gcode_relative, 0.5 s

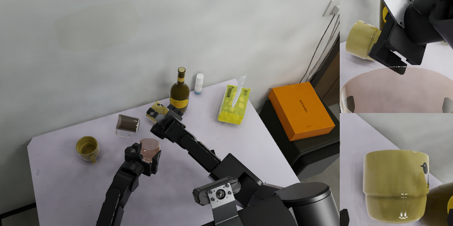R 580 -54 88, 79 2 -61, 40 -78 49, 88. L 445 45 120, 65 -71 -27, -71 -69 13, 80. Camera -65 179 1188, 50 -21 -84, -35 -94 2

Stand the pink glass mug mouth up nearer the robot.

T1 G91 G1 X0.5 Y0.2 Z0.9 A0.0 B0.0 C-0.1 S87.4
T2 G91 G1 X-20.3 Y-23.8 Z-7.8 A-11.6 B-19.1 C-6.6 S39.1
